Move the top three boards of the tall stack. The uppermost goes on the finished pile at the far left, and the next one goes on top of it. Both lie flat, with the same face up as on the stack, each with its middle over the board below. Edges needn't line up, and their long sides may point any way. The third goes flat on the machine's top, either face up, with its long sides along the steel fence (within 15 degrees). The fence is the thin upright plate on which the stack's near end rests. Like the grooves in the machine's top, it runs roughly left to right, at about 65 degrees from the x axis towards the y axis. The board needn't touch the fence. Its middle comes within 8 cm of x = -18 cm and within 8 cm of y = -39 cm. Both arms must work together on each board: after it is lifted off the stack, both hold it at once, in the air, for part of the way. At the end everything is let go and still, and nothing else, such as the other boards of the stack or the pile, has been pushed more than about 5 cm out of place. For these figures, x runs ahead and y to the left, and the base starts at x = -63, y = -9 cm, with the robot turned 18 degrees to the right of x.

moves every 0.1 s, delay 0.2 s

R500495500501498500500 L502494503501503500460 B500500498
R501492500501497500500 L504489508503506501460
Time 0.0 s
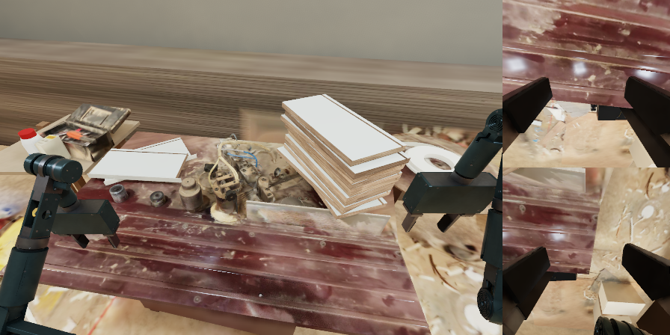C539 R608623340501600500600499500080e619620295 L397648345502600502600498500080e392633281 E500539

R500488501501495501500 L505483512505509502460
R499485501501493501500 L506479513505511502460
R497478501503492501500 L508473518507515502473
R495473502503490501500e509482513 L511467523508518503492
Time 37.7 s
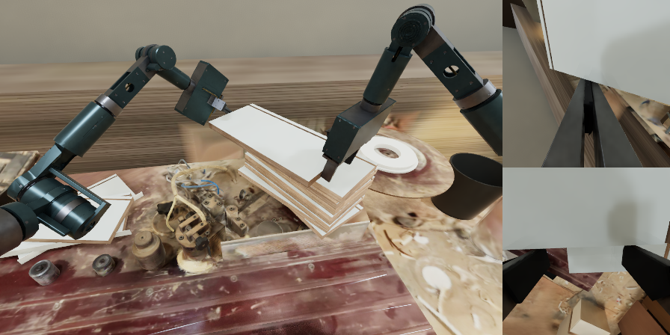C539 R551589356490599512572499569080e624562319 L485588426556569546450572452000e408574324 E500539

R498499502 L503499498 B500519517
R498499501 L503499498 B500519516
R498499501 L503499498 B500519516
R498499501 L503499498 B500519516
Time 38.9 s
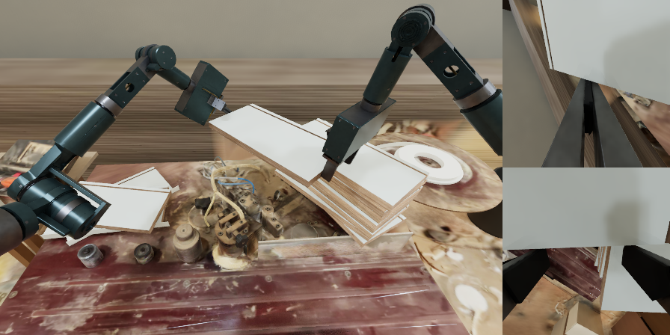C539 R551589356490599512572499569080e624562319 L485588426556569546450572452000e408574324 E500539

R498499502 L503499498 B500520517
R498498501 L503499498 B500520517
R498499501 L503500498 B501519517
R498499502 L504499498 B501519516
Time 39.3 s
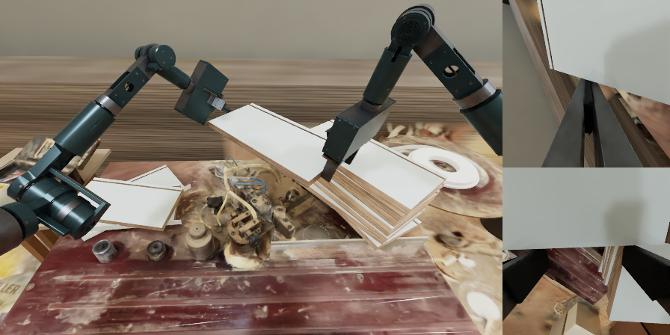C539 R551589356490599512572499569080e624562319 L485588426556569546450572452000e408574324 E500539

R498499502 L504499498 B501519516
R498499501 L503499498 B500519516
R499499501 L503499498 B500519516
R498499501 L503500498 B500519516
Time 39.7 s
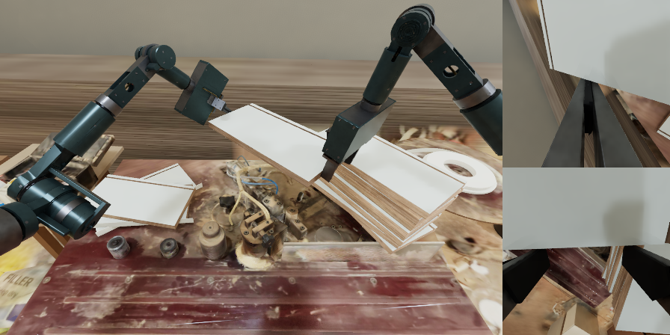C539 R551589356490599512572499569080e624562319 L485588426556569546450572452000e408574324 E500539

R498499501 L503500498 B500519517
R498498502 L503499498 B501519517
R498499502 L503499498 B501519517
R498499501 L504499498 B501519516
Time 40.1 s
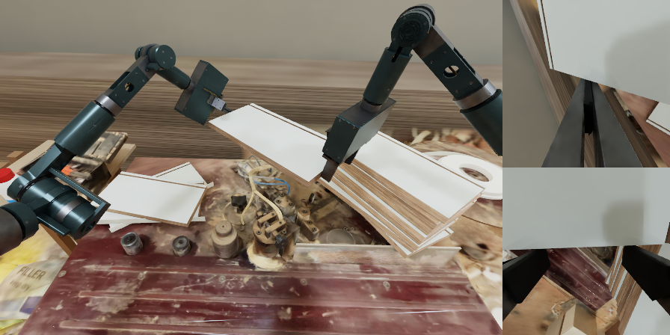C539 R551589356490599512572499569080e624562319 L485588426556569546450572452000e408574324 E500539

R498499501 L504499498 B500519516
R498499502 L503500498 B500519516
R498499502 L503500498 B500519517
R498499501 L504499498 B500519517
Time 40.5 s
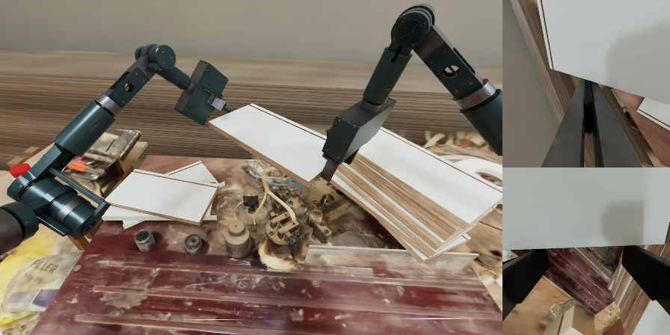C539 R551589356490599512572499569080e624562319 L485588426556569546450572452000e408574324 E500539

R498498501 L503499498 B501519517
R498498501 L503499498 B501518516
R498499501 L503499498 B501518516
R498499502 L503499498 B500518516
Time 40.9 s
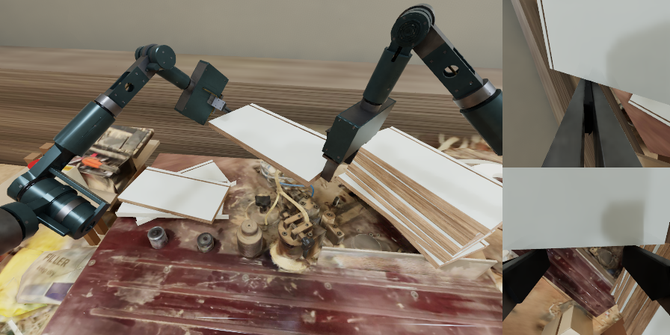C539 R551589356490599512572499569080e624562319 L485588426556569546450572452000e408574324 E500539

R499499502 L504500498 B500519516
R499499501 L504499498 B500519517
R498499501 L503499498 B500519517
R498499502 L503499498 B500519517
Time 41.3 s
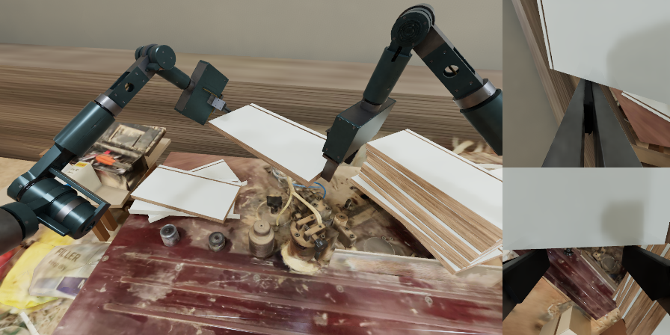C539 R551589356490599512572499569080e624562319 L485588426556569546450572452000e408574324 E500539

R498499502 L503499498 B500519516
R498499501 L503500498 B500519516
R498499501 L504500498 B500519516
R498499501 L504499498 B500514512
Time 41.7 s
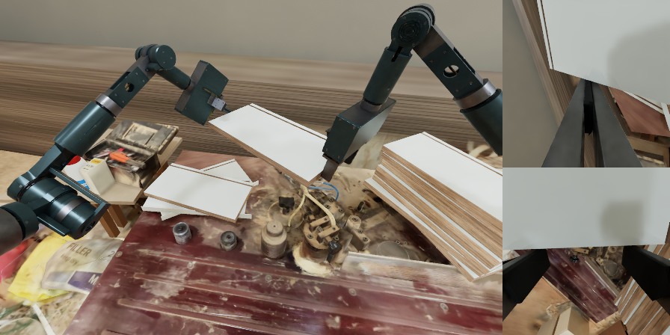C539 R551589356490599512572499569080e624562319 L485588426556569546450572452000e409574324 E500539

R498499501 L503499498 B500509508
R498499502 L503499498
R499499502 L503499498
R498499501 L503499498
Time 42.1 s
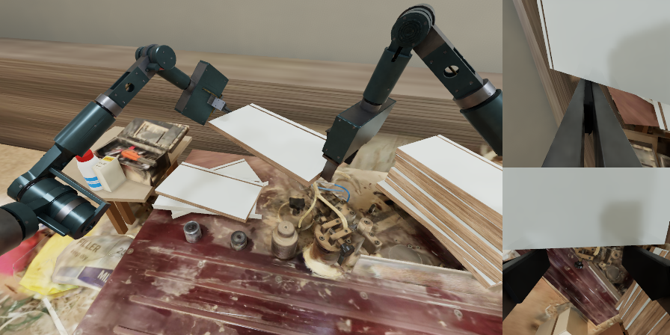C539 R551589356490599512572499569080e624562319 L485588426556569546450572452000e409574324 E500539

R498499501 L504500498
R499499501 L504500498
R495498503500499501500 L499499498
R492498505501499501500 L495499499
R485500509503498503500 L486500502500498500500
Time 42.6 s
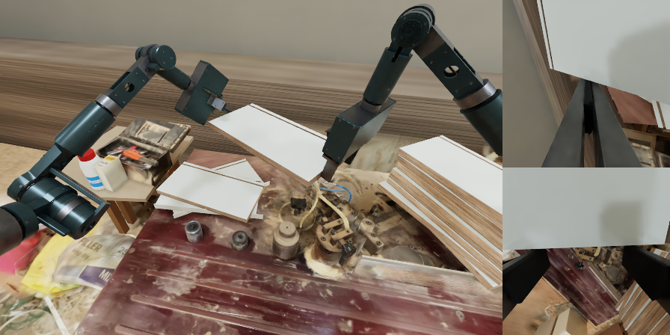C539 R551589357490599512572499569080e624562319 L484588426556569546450572452000e408574324 E500539

R479501513503496504500 L478501503500497500500
R473506516503495504500 L469508504500497499500
R468511519504495504500 L462513505500496499500
R467517519504494505500 L461520505500495500500
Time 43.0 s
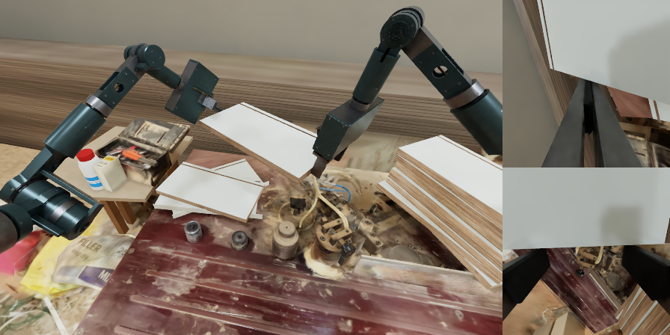C539 R544590361486598514570500572080e620563320 L475588428554569548452572450000e403577323 E500539

R467521519504494505500 L462523505500495500500
R468525518503495504500 L464527504499496500500
R468527517503495504500 L464529504500496500500
R468528517503495504500 L465531504500496500500
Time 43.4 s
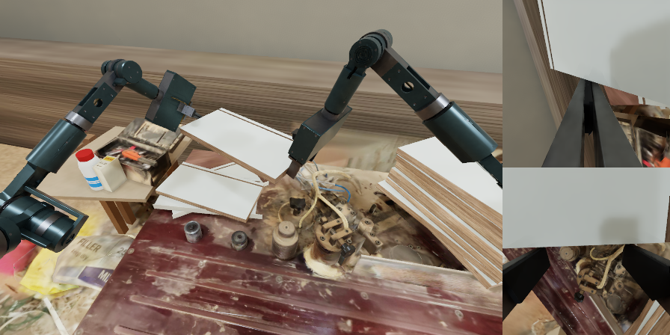C539 R531598370479596518564500577080e613567321 L457597431550569553456572447000e393584320 E500539

R468528517503495505500 L466532504499496500500
R470529516503495505500 L469532503499497499500e491520489
R471531516502495504500 L470533503500497499500e492520488
R473534514501496503500 L474537502500497500500
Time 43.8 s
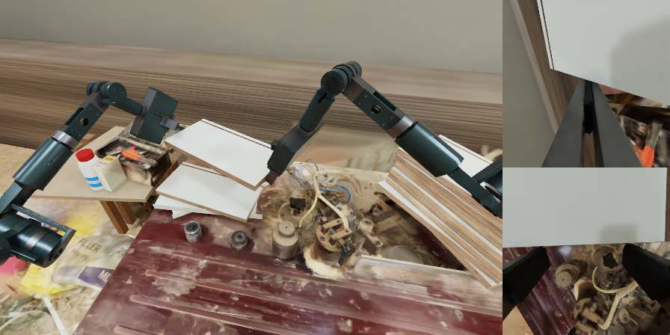C539 R519612378472594521558499582080e606574320 L441609433546569556459572444000e386592316 E500539

R475536512502497503500 L477540502499498500500
R480538509501498503500 L483541501499498500500
R484538506500498502500 L488541500
R488537504 L495541499
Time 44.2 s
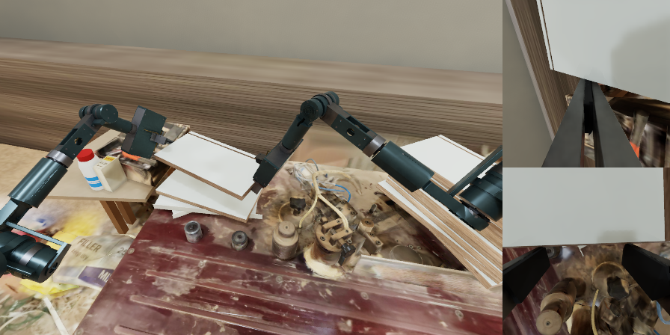C539 R509628384467592522553499585080e599581319 L428625435543569558462573442000e383599312 E500539

R492535502 L500539499
R495531501 L503534498
R497526500 L504530498
R497520500 L505523498
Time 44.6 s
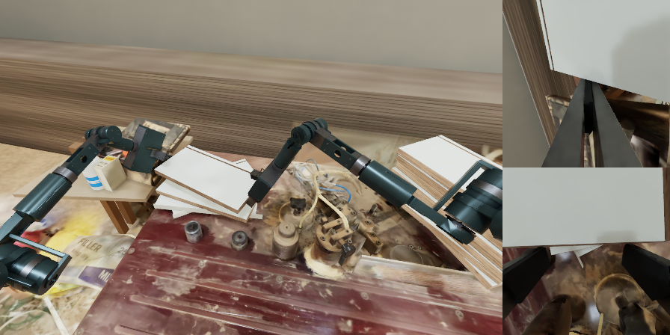C539 R506644386467592521552499586080e596587317 L424642436542569559462572442000e382604309 E500539

R497515500 L505518497
R497509500 L505513498
R496505500 L505508499
R496501501 L505503499
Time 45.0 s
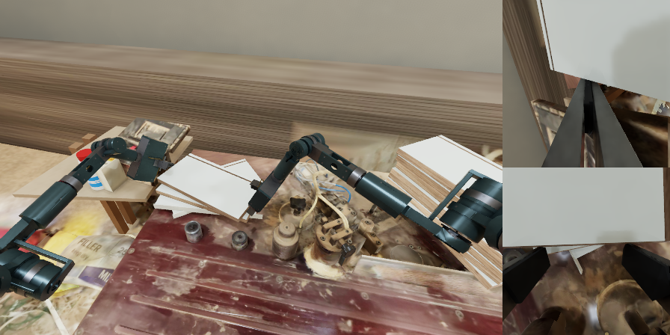C539 R506654386467592521552499586080e595591315 L424651435542569559462572442000e384606307 E500539

R497498501 L505501498
R497497501 L504501498
R496496501 L504501499
R496496501 L505500499
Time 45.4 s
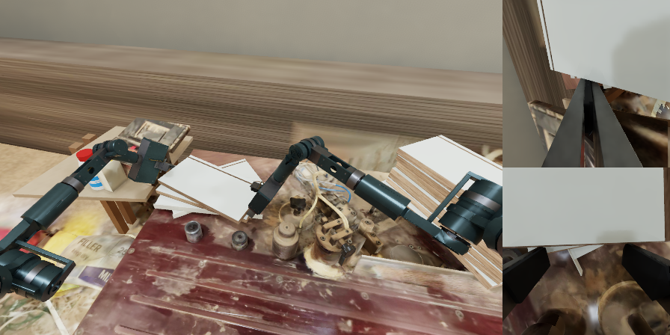C539 R506655386467592521552499586080e595592315 L424652435542569558462572442000e384607307 E500539

R497497501 L505500499
R497497501 L505500499
R496496501 L505500498
R501496498 L500499501
R506495496 L495499504
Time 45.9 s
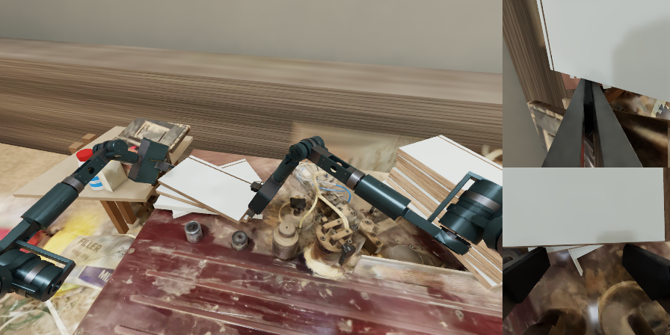C539 R506655386467592521552499586080e595592315 L424652435543569558462572442000e384606307 E500539

R507491495 L494493506
R508488494 L492488507
R509479496 L493478506
R508469497 L495468504
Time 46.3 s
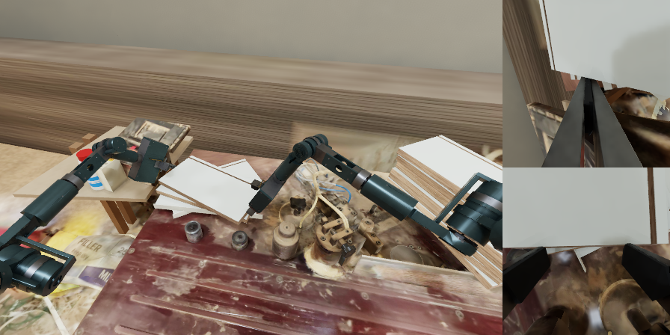C539 R506651384464591522551500586080e599592315 L425651436545569557462572442000e384604309 E500539

R509460498 L500460502
R510455497 L503455501
R513451497 L508450499
R516449496 L511448498
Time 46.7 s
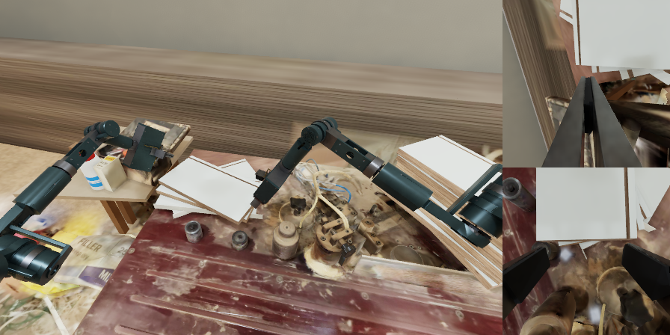C539 R510637382464591522551500586080e604587317 L424637437545569556462572442000e383600311 E500539

R524451492500502498500 L520450494501501500500
R532454487499504496500 L529452490501503499500
R539458484498504496500 L537457487501504499500
R544462483497505495500 L541461485501504500500
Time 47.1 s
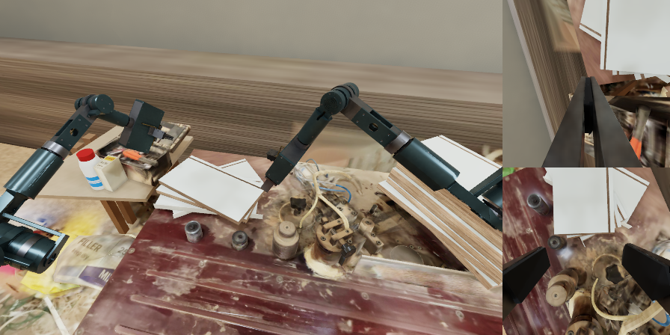C539 R519616378466592521553500585080e611578319 L430616435546569556462572442000e383594314 E500539

R547465481497506494500 L545464483500505500500
R548467480497506495500 L546465483500505500500
R549469479496506495500 L547467482500505500500
R550472479496506494500 L548469482501506500500
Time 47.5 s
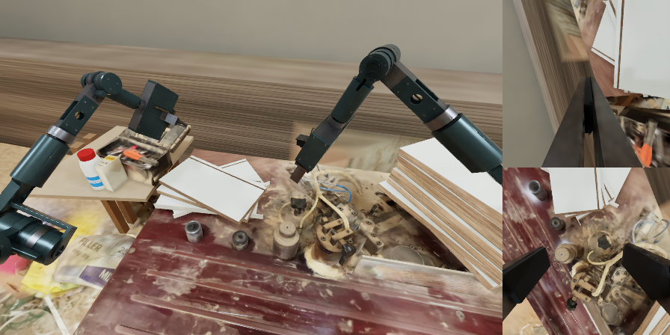C540 R538600369475595518559500580080e621569318 L448600428549569553458572445000e388590317 E500539

R545479482497506495500 L544478484501505500500e525494505
R540485484497505496500 L538485486500504500500e524497503
R528493488498503497500 L528492490500503499500
R517498493499502498500 L517497494500502500500
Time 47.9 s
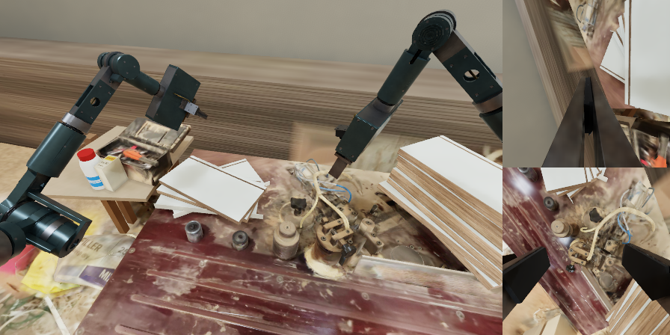C540 R558589359485598514566500575080e632563316 L467588421553569550454573449000e397586320 E500539

R508500497 L507501497
L502500499
hold
hold
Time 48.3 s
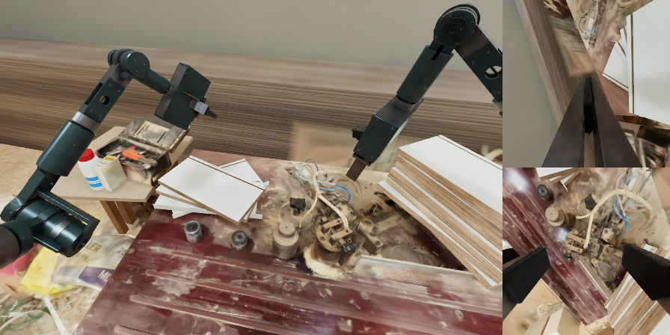C540 R564588357487598513568499574080e636562314 L473587418554569548453572450000e401586321 E500539

B500496495
B500491489
B500486485
B500482483
B500481481
B500481481
